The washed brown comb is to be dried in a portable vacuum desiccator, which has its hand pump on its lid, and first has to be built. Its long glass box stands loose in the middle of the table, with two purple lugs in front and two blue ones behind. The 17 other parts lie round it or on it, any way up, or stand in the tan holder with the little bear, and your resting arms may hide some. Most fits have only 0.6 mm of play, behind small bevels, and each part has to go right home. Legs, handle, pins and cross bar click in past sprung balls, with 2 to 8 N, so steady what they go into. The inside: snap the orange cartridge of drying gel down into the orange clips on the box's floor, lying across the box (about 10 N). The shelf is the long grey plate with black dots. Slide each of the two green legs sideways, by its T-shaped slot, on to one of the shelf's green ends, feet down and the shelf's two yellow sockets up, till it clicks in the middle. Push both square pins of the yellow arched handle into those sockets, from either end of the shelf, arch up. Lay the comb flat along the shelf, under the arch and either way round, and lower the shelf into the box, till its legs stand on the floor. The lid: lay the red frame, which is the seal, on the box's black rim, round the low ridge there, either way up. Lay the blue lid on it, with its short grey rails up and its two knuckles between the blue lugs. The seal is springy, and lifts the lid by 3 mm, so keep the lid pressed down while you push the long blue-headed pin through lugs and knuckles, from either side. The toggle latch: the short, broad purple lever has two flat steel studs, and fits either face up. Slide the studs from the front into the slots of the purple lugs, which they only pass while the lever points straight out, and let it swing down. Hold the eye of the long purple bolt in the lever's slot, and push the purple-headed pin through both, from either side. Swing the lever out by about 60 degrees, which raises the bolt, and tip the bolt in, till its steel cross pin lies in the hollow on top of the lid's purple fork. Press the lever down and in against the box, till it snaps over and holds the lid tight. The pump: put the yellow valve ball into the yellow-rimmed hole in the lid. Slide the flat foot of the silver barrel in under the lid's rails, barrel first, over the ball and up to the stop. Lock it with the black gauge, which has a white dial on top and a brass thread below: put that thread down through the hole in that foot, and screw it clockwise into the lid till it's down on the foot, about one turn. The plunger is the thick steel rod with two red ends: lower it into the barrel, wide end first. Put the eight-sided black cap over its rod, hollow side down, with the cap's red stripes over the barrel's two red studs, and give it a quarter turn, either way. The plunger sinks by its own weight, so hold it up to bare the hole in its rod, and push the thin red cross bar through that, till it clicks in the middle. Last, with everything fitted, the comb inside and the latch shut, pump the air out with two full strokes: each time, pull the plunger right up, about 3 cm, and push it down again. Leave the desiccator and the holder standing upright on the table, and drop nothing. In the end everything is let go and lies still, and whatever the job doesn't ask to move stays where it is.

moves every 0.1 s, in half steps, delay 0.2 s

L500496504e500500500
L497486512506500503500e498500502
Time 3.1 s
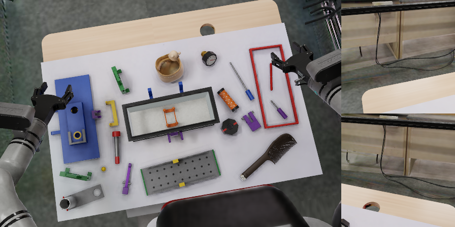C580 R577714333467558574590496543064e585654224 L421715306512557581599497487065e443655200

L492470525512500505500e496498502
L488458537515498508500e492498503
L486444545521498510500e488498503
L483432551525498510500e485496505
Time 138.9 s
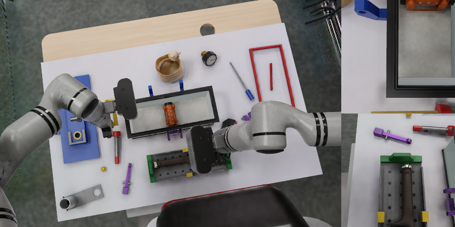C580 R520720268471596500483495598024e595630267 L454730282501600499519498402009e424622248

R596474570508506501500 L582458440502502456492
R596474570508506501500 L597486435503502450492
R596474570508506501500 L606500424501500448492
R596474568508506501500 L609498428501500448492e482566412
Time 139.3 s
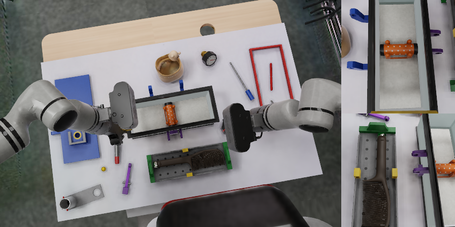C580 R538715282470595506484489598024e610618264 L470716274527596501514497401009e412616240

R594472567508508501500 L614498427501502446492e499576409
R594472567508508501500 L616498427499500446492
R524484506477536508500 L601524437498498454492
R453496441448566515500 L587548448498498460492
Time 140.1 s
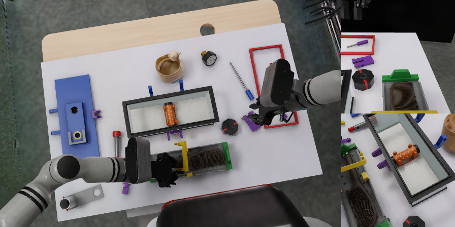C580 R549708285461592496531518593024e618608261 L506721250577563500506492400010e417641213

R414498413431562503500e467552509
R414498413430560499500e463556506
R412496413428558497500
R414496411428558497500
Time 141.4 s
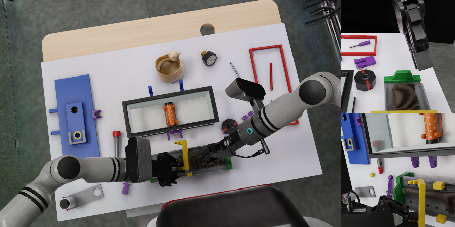C580 R518708256442572462577563501020e606625262 L507721250577563501507493401010e417641212

R472516517
R479518506
R480520498
R480518494
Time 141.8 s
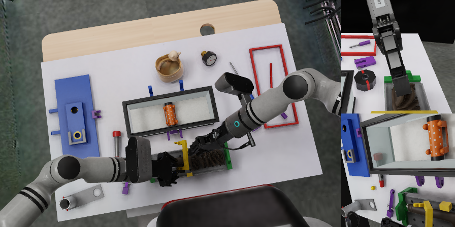C580 R513713261441573464578563501020e600628265 L507721250577563501507493401010e417641212

R484514496
R488512497
R492508499
R492508497
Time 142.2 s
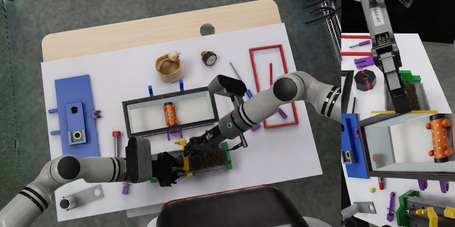C580 R509716260441573464578563501020e597631265 L507721250577563501507493401010e417641212

R492508495
R493510493
R494508497
R496504498502500500481
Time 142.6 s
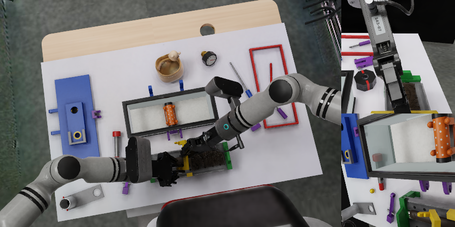C580 R508718260441573464578563501020e595632265 L507721250577563501507493401010e417641212

R498502500502500500481
R502500500500500500491
R502500500500500500494
R500500500500500500494
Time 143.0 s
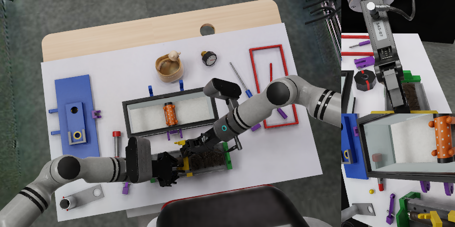C580 R507719260442573465578563502007e595633265 L507721250577563501507493401009e417641212

R502500500500500500494
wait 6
L498498502500500500514
L496498502500500500508
L496498502500500500505
hold
L480480502
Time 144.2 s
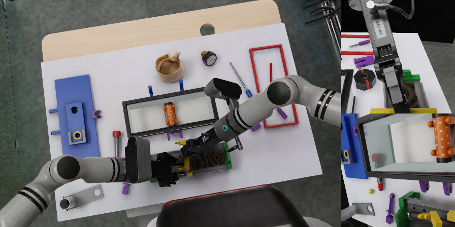C580 R507719260442573464578563502007e595633265 L506721250577564501507493401017e417641212

L458462502
L446472501511520511500
L446484497522542522500
R515506495507496473494 L460500498533564531500
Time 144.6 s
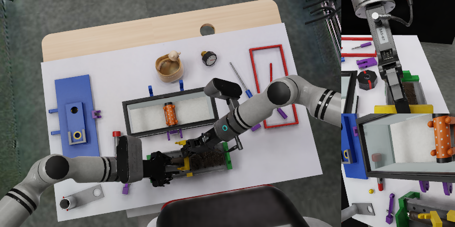C580 R507719260442573464578563502007e594632266 L501717250577564500504494400017e413638213

R531512491511492445494 L468516497539576538500
R534508499520482440494 L474518501537582538500
R536512503520480440494 L472518501533586535500
R531524495516480443494 L476516500525590531500e564484591
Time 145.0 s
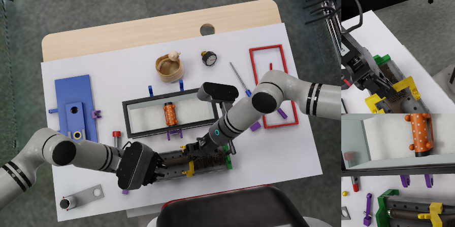C580 R512721257464587466592540504007e587625273 L492718249556582485458512410017e412629228

R527536493513484447494e374518492 L478516500519590528500e580488584
R515524489507490471494e433528482 L482524496513586527500
R499506486501494494494 L482530494509582527500
L497540490505546515500
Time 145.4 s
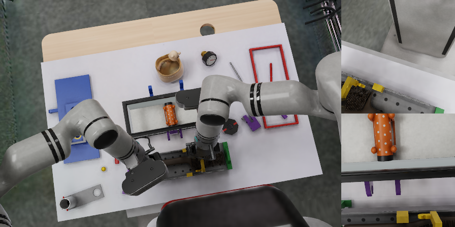C580 R519726258503597474599501516007e564621278 L486722249522594475410509456017e424625246

L507550487502512502500
L505540486
L505526488
L504512496500502500483e505518488
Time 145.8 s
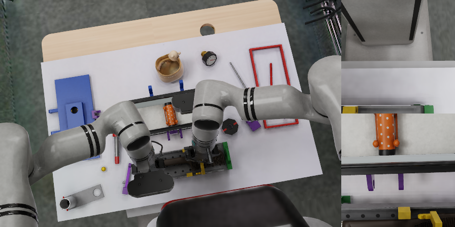C580 R519727257504597475598500517007e562623277 L485730247506596474401502483017e436627251

Re505510494 L500504498500502500483e501514490
Re505510494 L502500498500500500493
R502502496 L502500498500500500495
L502500498500500500495
